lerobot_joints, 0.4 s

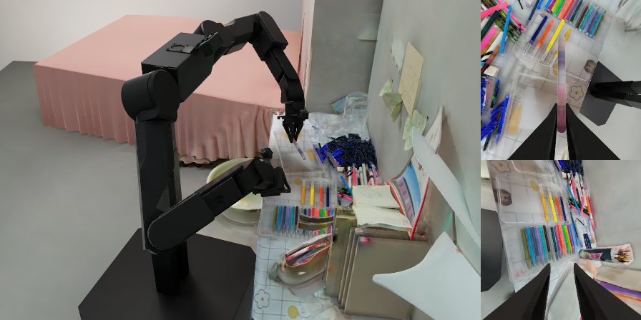R joints -24 38 47 -118 -15 35 51, 460 -66 161, 46 54 -71, 85 -4 53, 34. L joints 50 -77 -87 111 68 -15 -32, 406 282 128, 19 -48 -86, -79 -59 15, 11. Torso joints 60. Base. Camera 716 -1203 1067, -27 78 -56, 94 33 0
{"right_j1.pos": -24.5, "right_j2.pos": 37.6, "right_j3.pos": 46.6, "right_j4.pos": -118.4, "right_j5.pos": -15.4, "right_j6.pos": 34.7, "right_j7.pos": 51.4, "right_grip.pos": 34, "left_j1.pos": 50.0, "left_j2.pos": -76.5, "left_j3.pos": -87.4, "left_j4.pos": 111.0, "left_j5.pos": 67.5, "left_j6.pos": -15.4, "left_j7.pos": -31.8, "left_grip.pos": 11, "t1.pos": 60.0, "forward.pos": 0.0, "left.pos": 0.0, "turn_left.pos": 0.0}

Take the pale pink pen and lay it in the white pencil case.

{"right_j1.pos": -25.4, "right_j2.pos": 36.1, "right_j3.pos": 47.5, "right_j4.pos": -117.9, "right_j5.pos": -16.6, "right_j6.pos": 36.2, "right_j7.pos": 50.9, "right_grip.pos": 35, "left_j1.pos": 52.4, "left_j2.pos": -69.3, "left_j3.pos": -87.2, "left_j4.pos": 109.3, "left_j5.pos": 66.9, "left_j6.pos": -18.9, "left_j7.pos": -35.4, "left_grip.pos": 0, "t1.pos": 60.0, "forward.pos": 0.0, "left.pos": 0.0, "turn_left.pos": 0.0}
